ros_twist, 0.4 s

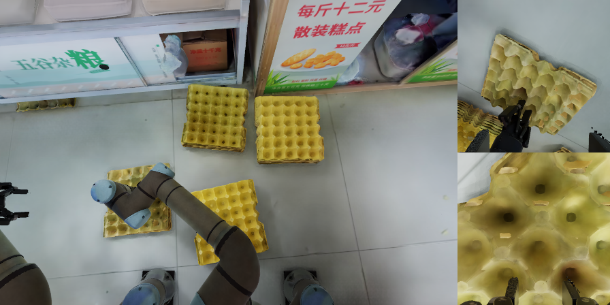R 374 399 69, 0 0 -100, -77 64 0, 42. L 339 693 304, 6 -65 -76, 85 44 -30, 87. Camera 294 -2 1177, 25 0 -97, 0 -100 0

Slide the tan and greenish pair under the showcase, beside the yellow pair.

right_twist: {linear: {x: 0.000, y: -0.042, z: 0.133}, angular: {x: 0.01, y: 0.00, z: -0.02}}
right_gripper: {position: 0.042}
left_twist: {linear: {x: 0.000, y: 0.000, z: 0.000}, angular: {x: 0.00, y: 0.00, z: 0.00}}
left_gripper: {position: 0.087}
